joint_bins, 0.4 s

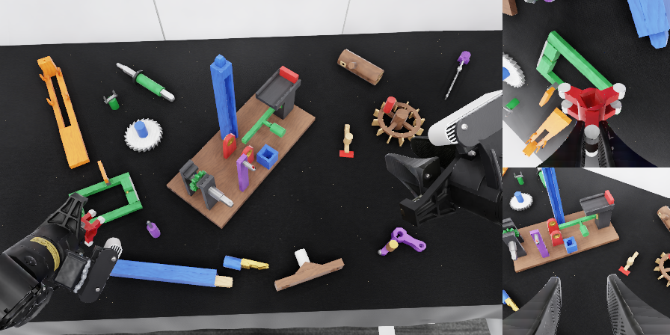R joints 28 49 -61 1 54 -1, 222 -177 298, 68 41 -61, 51 -86 -2, 32. L joints -30 53 -29 32 43 73, 227 270 104, 59 7 -81, -71 52 -47, 9. Camera 2 -3 704, 47 0 -88, -4 -100 -2

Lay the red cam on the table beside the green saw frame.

128 128 128 128 128 128 84 154 156 117 136 150 150 0
